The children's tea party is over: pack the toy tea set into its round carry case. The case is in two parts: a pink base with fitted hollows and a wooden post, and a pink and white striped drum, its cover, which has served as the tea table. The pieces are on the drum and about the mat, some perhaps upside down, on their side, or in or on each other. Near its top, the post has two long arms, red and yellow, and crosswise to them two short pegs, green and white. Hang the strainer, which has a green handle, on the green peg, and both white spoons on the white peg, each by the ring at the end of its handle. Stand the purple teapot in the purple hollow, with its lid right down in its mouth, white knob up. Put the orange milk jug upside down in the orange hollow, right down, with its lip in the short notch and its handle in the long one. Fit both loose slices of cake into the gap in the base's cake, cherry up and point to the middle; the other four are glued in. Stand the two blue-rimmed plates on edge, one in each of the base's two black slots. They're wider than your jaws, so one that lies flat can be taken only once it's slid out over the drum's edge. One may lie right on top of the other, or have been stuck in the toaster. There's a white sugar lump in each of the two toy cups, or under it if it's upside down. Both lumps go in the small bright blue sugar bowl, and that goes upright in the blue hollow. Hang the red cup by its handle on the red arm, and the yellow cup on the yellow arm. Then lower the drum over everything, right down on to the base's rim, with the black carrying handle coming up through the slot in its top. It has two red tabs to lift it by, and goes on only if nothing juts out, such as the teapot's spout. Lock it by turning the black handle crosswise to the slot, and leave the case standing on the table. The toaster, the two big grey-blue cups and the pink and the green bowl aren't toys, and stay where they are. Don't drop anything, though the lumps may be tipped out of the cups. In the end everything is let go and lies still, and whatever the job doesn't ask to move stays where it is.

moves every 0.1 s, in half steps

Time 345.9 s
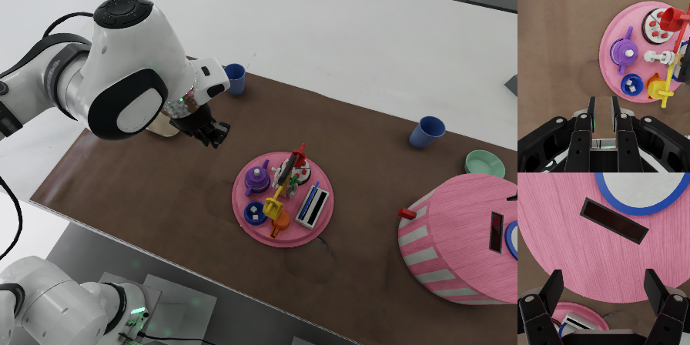C565 R638647291499599512500512401080e587577175 L472640338515598509593489466021e386580239

R526510494490526497500 L453478512500500483500
R528510493490528497500 L449478513500500485500
R529512493490532497500 L441474519502500484500
R526508494490526497500 L458478514500500485500
R526510494490526497500 L454476514502500484500
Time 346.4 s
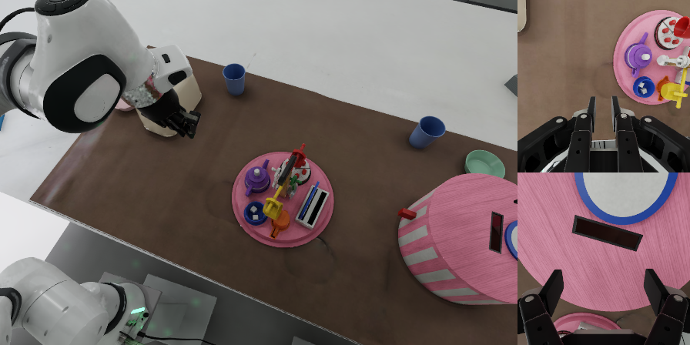C565 R643649290499600508484508402080e588577179 L459638342519598511594486469021e382582234

R528510493490530497500 L450476515502500484500
R529512493490532497500 L440474522502500484500
R524508495490526497500 L457476517500500485500
R522514496490522497500 L453476518502500484500
R522522496492522497500 L451474517502500484500
